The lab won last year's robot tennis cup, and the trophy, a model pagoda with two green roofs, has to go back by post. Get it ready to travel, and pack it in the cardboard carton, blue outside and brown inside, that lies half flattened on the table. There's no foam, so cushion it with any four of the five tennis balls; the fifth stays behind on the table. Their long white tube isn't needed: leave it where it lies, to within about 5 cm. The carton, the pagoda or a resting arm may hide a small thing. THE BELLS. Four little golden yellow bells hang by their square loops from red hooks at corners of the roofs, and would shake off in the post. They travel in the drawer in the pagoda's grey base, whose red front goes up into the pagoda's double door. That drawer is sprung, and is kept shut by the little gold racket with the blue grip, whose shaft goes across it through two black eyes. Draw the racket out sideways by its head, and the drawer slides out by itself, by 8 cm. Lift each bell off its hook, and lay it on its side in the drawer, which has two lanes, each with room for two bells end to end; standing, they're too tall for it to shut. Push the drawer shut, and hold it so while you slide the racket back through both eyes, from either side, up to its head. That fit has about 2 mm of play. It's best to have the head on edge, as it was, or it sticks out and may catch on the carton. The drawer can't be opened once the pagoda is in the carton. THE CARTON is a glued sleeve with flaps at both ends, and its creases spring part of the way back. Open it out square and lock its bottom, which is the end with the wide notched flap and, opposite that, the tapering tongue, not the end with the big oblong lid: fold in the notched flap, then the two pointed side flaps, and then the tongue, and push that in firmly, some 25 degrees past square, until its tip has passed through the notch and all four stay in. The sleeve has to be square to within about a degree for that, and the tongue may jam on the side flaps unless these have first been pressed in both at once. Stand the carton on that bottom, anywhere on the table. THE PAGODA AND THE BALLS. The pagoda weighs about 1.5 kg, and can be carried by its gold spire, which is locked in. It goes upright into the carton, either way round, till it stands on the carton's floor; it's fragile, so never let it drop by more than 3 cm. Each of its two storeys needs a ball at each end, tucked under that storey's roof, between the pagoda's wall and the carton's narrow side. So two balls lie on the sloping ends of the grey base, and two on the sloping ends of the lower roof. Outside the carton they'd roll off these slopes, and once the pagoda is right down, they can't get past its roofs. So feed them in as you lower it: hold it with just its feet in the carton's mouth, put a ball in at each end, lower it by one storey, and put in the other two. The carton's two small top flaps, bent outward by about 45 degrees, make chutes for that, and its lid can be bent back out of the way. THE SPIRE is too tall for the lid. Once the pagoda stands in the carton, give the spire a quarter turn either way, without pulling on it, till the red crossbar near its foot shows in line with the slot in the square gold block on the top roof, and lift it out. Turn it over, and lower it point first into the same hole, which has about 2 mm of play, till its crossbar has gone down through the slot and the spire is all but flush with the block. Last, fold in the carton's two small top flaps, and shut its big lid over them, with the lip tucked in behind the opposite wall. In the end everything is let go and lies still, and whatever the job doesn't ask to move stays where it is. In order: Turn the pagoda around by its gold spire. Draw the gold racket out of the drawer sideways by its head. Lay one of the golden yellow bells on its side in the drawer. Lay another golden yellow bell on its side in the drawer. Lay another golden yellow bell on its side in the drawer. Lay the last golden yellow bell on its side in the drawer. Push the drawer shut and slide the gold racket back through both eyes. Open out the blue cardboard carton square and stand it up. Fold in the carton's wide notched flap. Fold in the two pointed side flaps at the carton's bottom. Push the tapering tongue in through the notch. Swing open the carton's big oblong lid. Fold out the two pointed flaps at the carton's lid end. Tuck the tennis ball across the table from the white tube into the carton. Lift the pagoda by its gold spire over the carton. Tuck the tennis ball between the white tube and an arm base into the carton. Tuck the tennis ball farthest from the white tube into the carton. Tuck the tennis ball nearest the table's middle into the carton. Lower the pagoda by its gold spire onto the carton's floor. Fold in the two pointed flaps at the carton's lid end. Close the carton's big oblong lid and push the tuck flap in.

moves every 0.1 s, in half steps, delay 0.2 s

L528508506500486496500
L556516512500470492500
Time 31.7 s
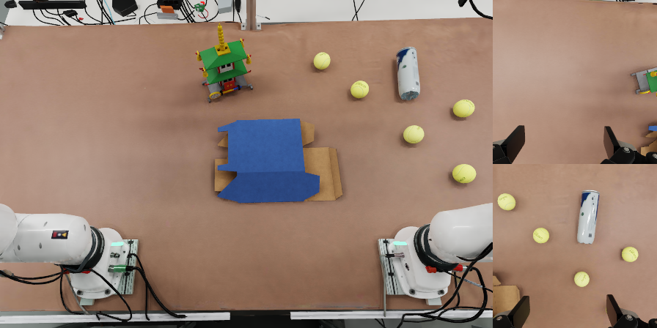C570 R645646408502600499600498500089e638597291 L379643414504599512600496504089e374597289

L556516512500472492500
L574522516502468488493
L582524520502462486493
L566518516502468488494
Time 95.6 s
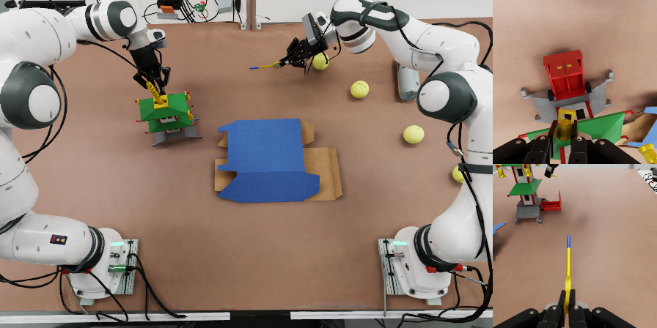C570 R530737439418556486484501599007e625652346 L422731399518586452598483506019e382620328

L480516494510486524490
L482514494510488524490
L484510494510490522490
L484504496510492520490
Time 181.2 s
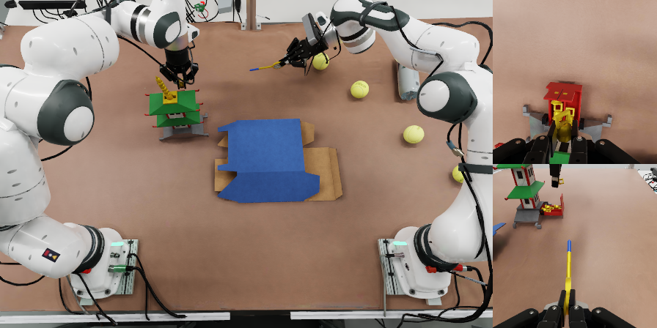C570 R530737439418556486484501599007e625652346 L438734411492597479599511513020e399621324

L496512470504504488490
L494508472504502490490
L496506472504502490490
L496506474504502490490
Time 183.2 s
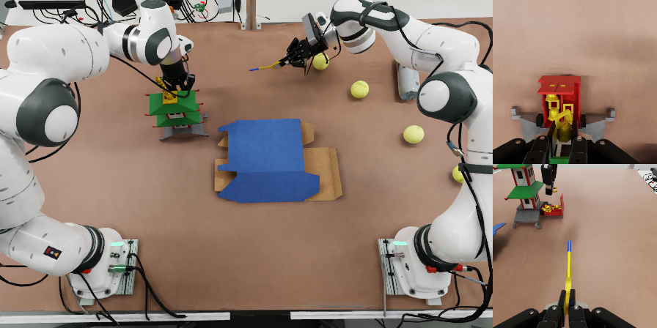C570 R530737439418556486484501599007e625652346 L437740404501598480600500509020e395617320

L502502508
L502502508
L502502508
L502502508
L502502506
L502504506
L502504504
L500506502
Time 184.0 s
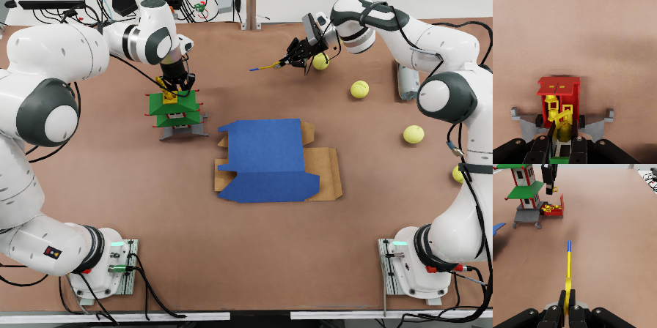C570 R530737439418556486484501599007e625652346 L437740405502598481600500509020e395617321

hold
hold
hold
L498496498
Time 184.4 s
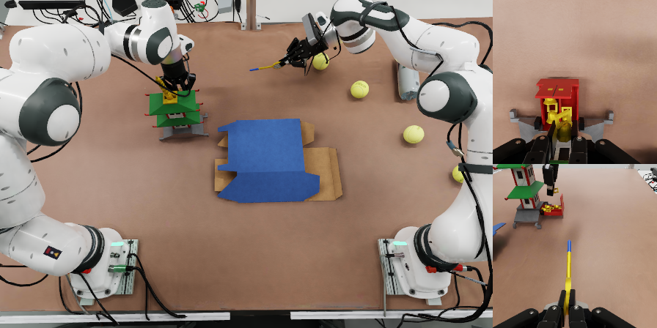C570 R530737439418556486484501599007e625652346 L437741406502598481600500509020e395617321

L498496498
L498496496
L498496496
L498496496
L498496498
L498498498
hold
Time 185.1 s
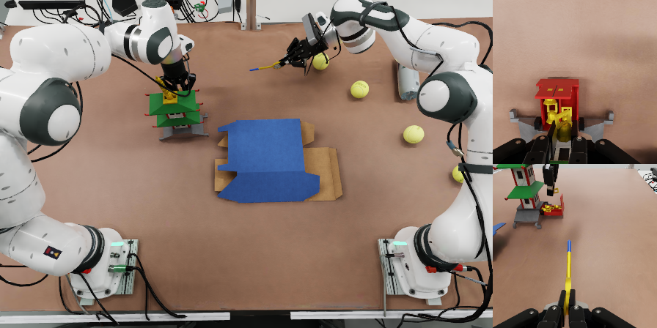C570 R530737439418556486484501599007e625652346 L437741406501598480600500509020e396618322

L498516498
L498534498
L498550498
L500560500
L500556504
L502550506
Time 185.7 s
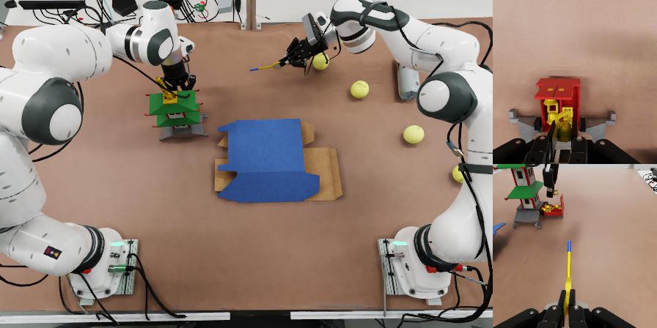C570 R530737439418556486484501599007e625652346 L437743405501598479600501509020e396619322

L502542508
L504532508
L504530510
L504528510
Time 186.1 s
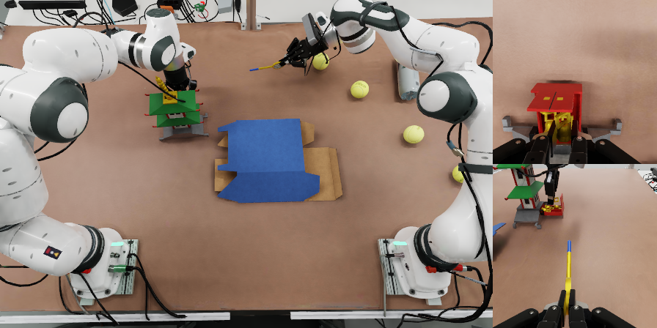C570 R530737439418556486484501599007e625652346 L437749404500598478600502509020e397621325

L504524510
L504526512
L504528514
L504524514
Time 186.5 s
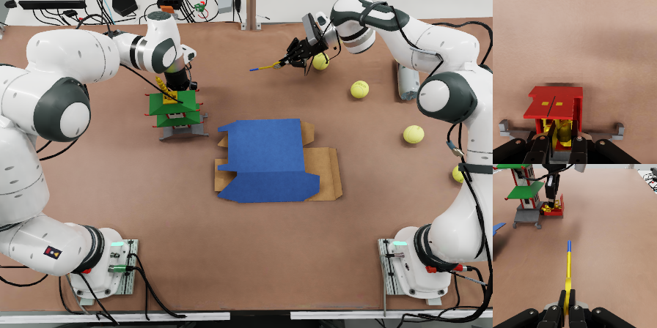C570 R530737439418556486484501599007e625652346 L437751405500598478600502509020e397622325

L506520512
L506516512
L508512512
L508512512
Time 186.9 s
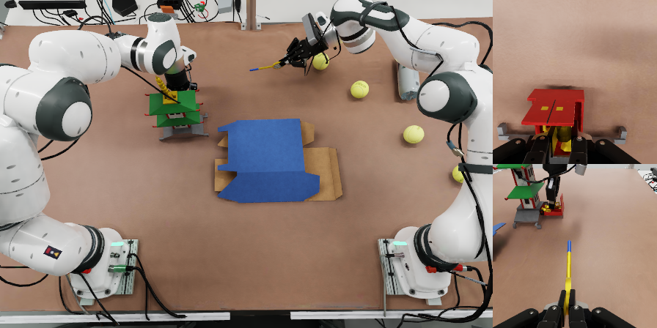C570 R530737439418556486484501599007e625652346 L436753405500598478600502509020e397623326

L508512512
L506510510
L506508506502502498514
L504504502
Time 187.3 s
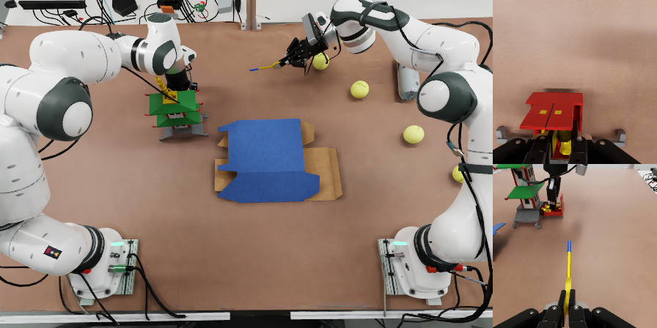C570 R530737439418556486484501599007e625652346 L437754406501598480600501509020e397623326

hold
L502498498500500500496
L498498498500500500490
L498498498500500500491
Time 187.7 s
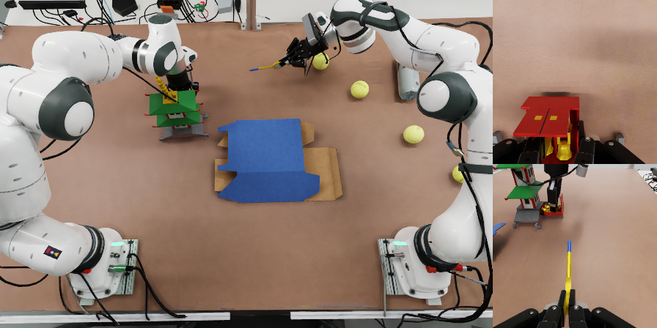C570 R530737439418556486484501599007e625652346 L437755406501598481600500508033e398624327

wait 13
R478508482 L498486496
R454516464502500502492 L498474494
R436524450502502504492 L500464494
R426530438 L498446492
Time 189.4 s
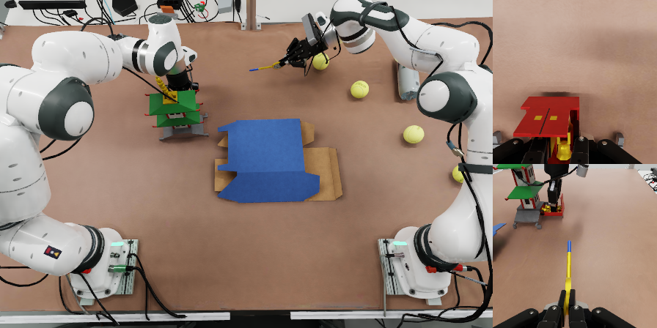C570 R529737439418556486484501599007e625652346 L437755406502598481600500508024e398624327

R426534432 L496432488
R432532432500504500492 L494424486
R434528432 L490428492492500498494
R438526434 L484438498486500492494
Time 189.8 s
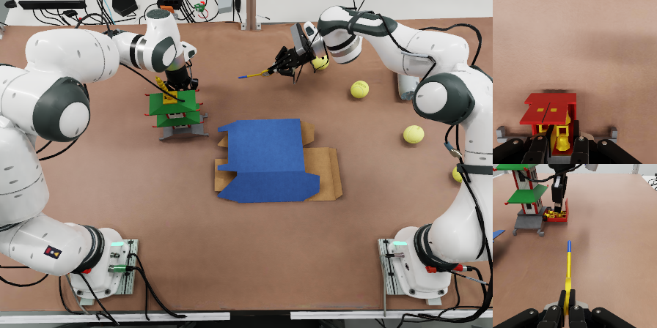C570 R517741431416553486484501599007e622652345 L438749407502598482600499508024e397622325

R440526434 L482448506482500488494
R438526434502506496492 L482462522478502484491
R436528434502506496492 L484474532476502482491
R438528432502506496492 L490484540476502480491
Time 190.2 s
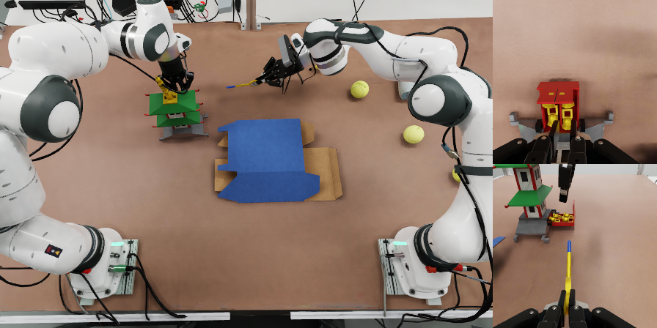C570 R506744423416552487485501599007e618652344 L436740407506597477600496508018e394619324

R438528432502506494492 L496506550474502480495
R438530434502506494492 L502522556472504480495
R438530436502506492492 L506532560472504480495
R440530436502506492492 L508542558476504482500
